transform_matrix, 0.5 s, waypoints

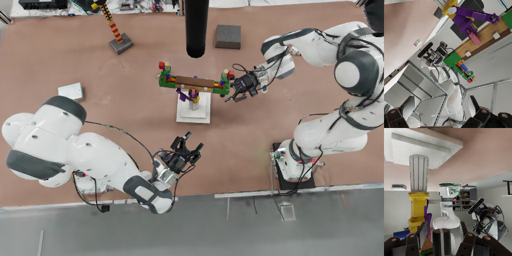R 272 -166 206, -38 90 -20, -92 -39 -1, 54. L 51 -20 262, 74 -67 11, 42 58 70, 84. Camera -177 11 1164, 29 -1 -96, -6 -100 0
right matrix: 0.091 -0.920 -0.381 0.272 -0.183 -0.391 0.902 -0.166 -0.979 -0.013 -0.205 0.206; gripper: 0.054
left matrix: 0.532 0.420 0.735 0.051 0.467 0.579 -0.668 -0.020 -0.707 0.698 0.112 0.262; gripper: 0.084

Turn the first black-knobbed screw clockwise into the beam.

right matrix: 0.073 -0.972 -0.222 0.274 -0.210 -0.233 0.949 -0.164 -0.975 -0.023 -0.222 0.212
left matrix: 0.533 0.420 0.734 0.051 0.466 0.579 -0.669 -0.020 -0.706 0.699 0.112 0.262
